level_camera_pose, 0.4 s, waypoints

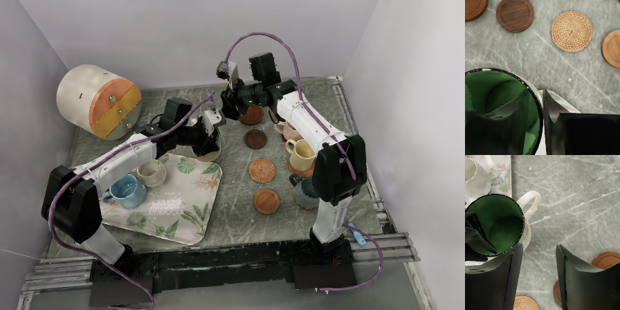R -42 667 560, -84 47 27, 31 2 95, 39. L -69 744 468, 74 59 32, 41 -1 -91, 14. Camera 909, -2 87 50, 100 2 0
R490667390416547527531502595039 L483686367574559532541499409014

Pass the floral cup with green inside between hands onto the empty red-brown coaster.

R488668389416548524530505595039 L484682368576555533539502408000
